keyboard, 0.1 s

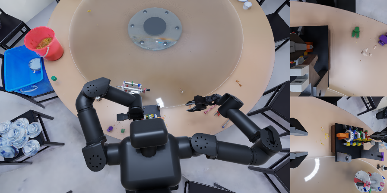R 292 1037 277, -64 76 -6, -9 0 100, 33. L -74 1102 201, 0 100 0, -10 0 100, 0. Camera 1258, -2 94 33, 100 2 0

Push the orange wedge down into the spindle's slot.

L> f3
